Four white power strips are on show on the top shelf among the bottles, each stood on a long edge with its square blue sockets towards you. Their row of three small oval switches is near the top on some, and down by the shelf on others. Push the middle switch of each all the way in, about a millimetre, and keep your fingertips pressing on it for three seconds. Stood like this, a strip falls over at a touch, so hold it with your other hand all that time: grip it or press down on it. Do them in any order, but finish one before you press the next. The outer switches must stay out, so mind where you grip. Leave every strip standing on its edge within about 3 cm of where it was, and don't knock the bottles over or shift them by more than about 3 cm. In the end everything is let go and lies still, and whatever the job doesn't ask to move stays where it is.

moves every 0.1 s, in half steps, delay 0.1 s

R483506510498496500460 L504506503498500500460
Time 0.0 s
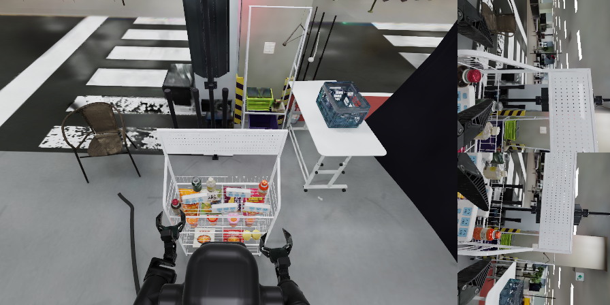C550 R560764351491496599599493509090e557751207 L423770378483502598598503517089e421766229

R469512522496494501460 L507512507496500499460
R448518535492488499460e556524527 L513518510494502499460e470500518
R437522542490486499460e573530537 L516524512492502497460e463498523
R421522548490482499460 L522530515490502499460
R416524553490482501460 L524532517490502497460
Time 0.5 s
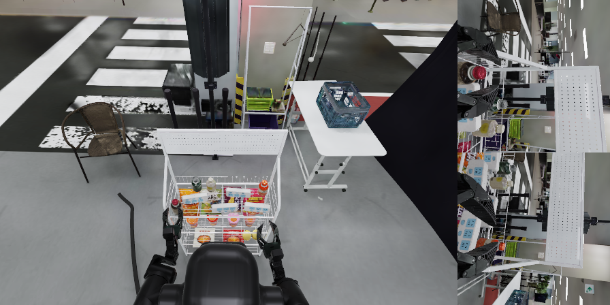C550 R549769359483503598598494518036e565756213 L426775380483508598599502517039e417767233

R409528560490480499471e547550583 L525534519490502497467
R403534565488478498487e555552598 L523534519490502497482e488508530
R398536567485478496500 L527538519487502496500e484508534
R396536568485478496500 L527538521488504498500
R394534570487476496500e506540624 L529538523488504498500
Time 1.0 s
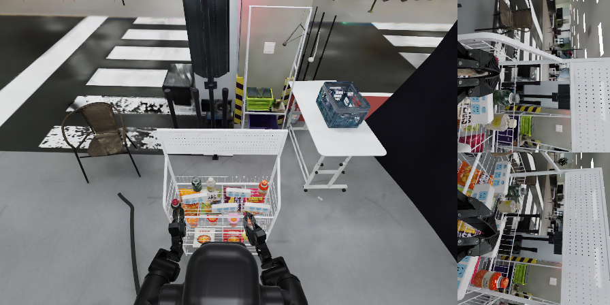C550 R525778374465515593593496536000e572768235 L432784385485518597599501515000e416769240

R394536572487478496500e505532632 L527540523486502498500
R394540574485478494500 L529540523486502498500
R392540572485478494500 L529540523488502498500e499510538
R394538572487478492500 L527542521487502496500e495508541
R396542570487478492500e477488634 L527540521486504498500
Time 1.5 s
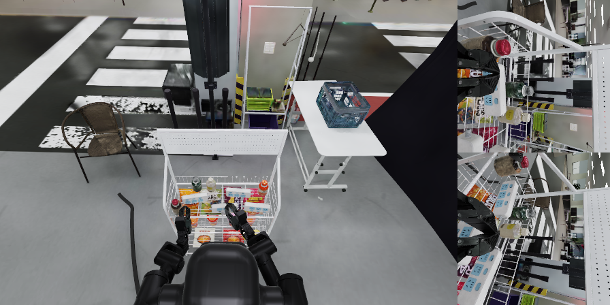C550 R497788392449528581584498554000e567775267 L438794390488530594599500513000e418772248

R402540567487478492500e478476632 L525538521486504500500
R410542568487480490500 L525536521488502498500
R411538562489480491500 L525536519490502497500
R415538557489482491500 L524534517490502497500e501504536
R456524536493492493500e489464570 L515520510494500499500e493500525
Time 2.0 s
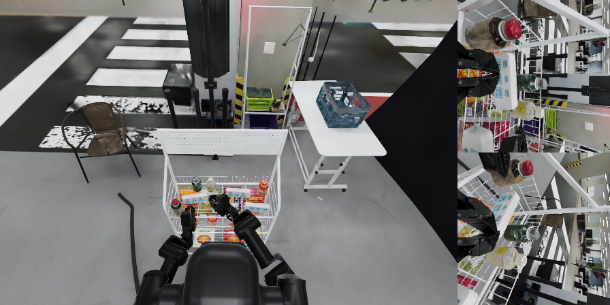C550 R472797409437540566572499569000e558769295 L445804395491541591599500510000e420774257

R461518529495492495500e494460565 L509516511494500501500
R483518522497494494500e500472544 L509512505e505502511
R487504510e503484524 L504504503e502502504
R502504502e514492512 Le500500500
R476512519498494496500 L509512505496502501500
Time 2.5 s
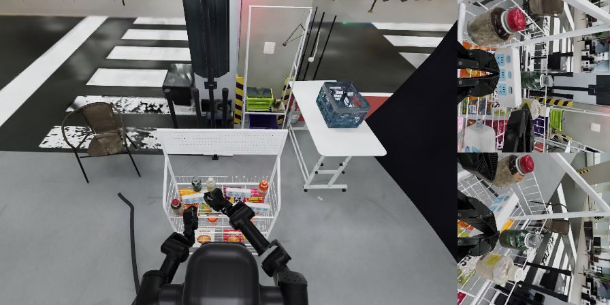C550 R465801414435545561569500573000e555762308 L446807396491544589599500510000e420775261

R474508519499494496500e482472537 L509512505e505502509
R487500510e501480524 L504504503e504502503
R492512513498498496500 L504506503
R487508512e489478524 L502506504e503502506
R491498505e502482518 L504504501e502500504
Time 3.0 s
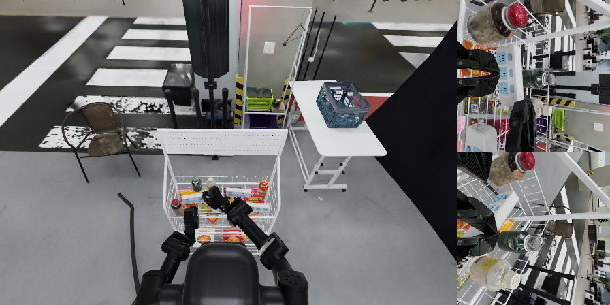C550 R460803417434547558566500575000e553757314 L447809397491546588600500510000e421775262

R506504503e512488513 Le500500502
R504502501e509490511 Le500500502
R485506512500496498500 L504506503496500499500
R486506514 L504506503
R493500507 L501500504
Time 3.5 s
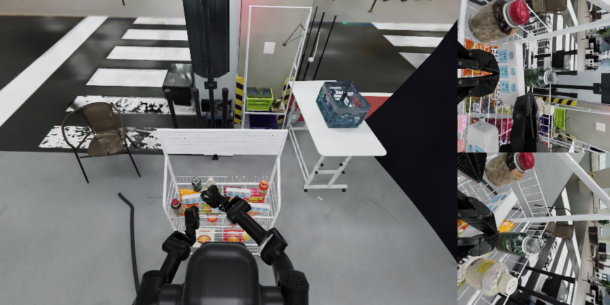C550 R458803418433548557565500576000e553753318 L448810397492547588600500509000e421775263

R504502501
hold
hold
hold
hold
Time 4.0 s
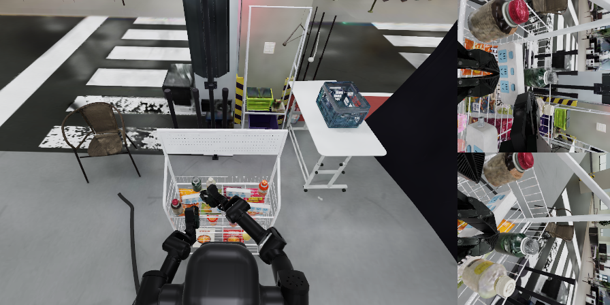C550 R458804418433548557565500576000e552752319 L448810398492547588600500509000e422775263

hold
hold
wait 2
Re514480518
Re525458535
R507502505e524446543
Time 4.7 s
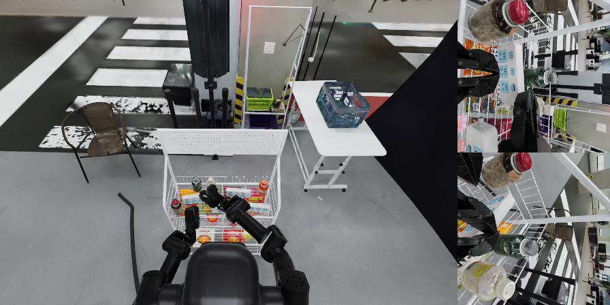C550 R457803418432547557565502576000e553750321 L448810398492548588600500510000e422775263

R506504503e517448538
R518498516503502496500
R530490532507506495500
R526490527504508498500
R514494516
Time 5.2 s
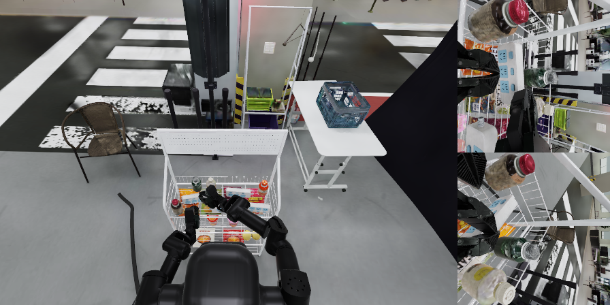C550 R457804417432549555564500577000e556744326 L448810398492548588600500510000e422775263

R507496509
R506502503
R504502501
hold
hold
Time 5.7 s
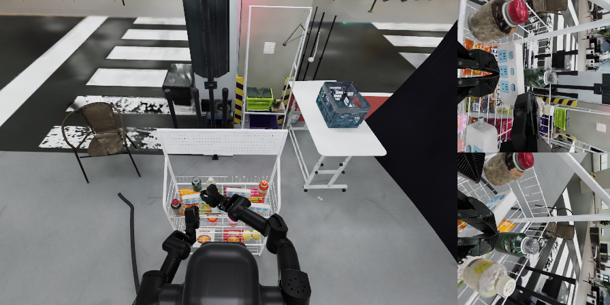C550 R458804418434549557565500576000e556742327 L448810398492548588600500510000e422775263

R494508499 L499504508
R490516497 L498508516
R491526495 L497512525
R498532496 L495514527e485496526
R505532495 L496514529e484494530
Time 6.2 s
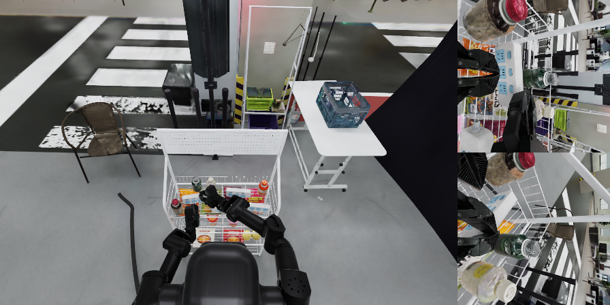C550 R456806419433548557565500576000e554743326 L448811401492548588600499510000e422775266

R507530493498500498500 L492514531
R511534489495500495500 L496514529
R514540484493500493500 L495512527
R518546482493500493500 L499506522
R521554477491500491500 L500502516e488494518
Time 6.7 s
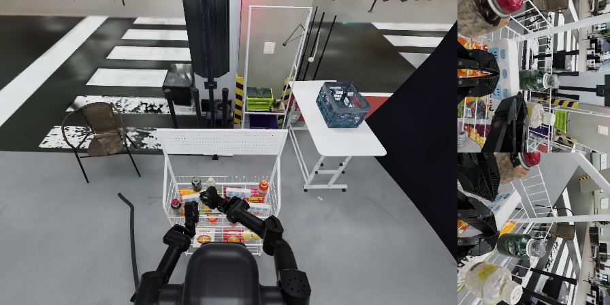C550 R457809418433548557565500576000e552744326 L446815408492548587600499510000e421774273

R523556477491500491500 L502500512e484494516
R525560475491500489500 L497500510
R525560475491500489500 L501500508
R523558477491500491500 L501500506
R523558477491500491500 L499498506
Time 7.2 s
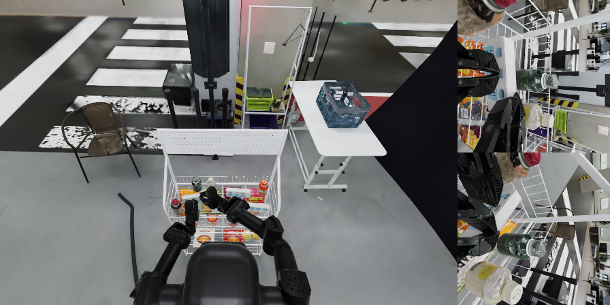C550 R457809418434548557565500576000e552744326 L446815411492548587600499510000e419773276

R523560475491500489500 L499496504
R523560475491500489500 L500496502
R523558475491500489500
R523558475491500489500
R523558475491500491500
R523558475491500491500
